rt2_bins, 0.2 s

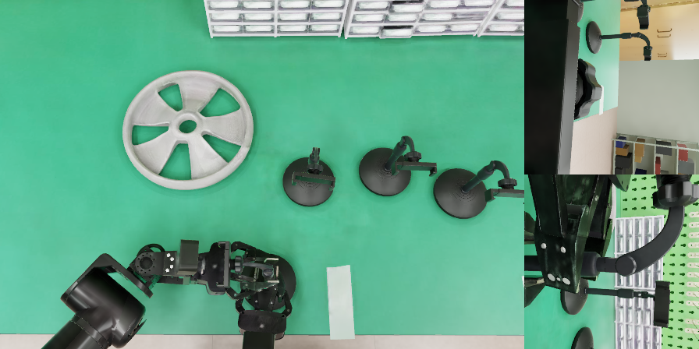R 432 19 73, 98 -5 -17, -5 -100 0, 32. L 428 12 124, 4 -98 -18, -100 -4 0, 32. Camera 296 13 947, 36 3 -93, 4 -100 -1

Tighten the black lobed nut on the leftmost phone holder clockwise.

0 128 128 128 128 128 128 179 127 128 128 128 128 128 178
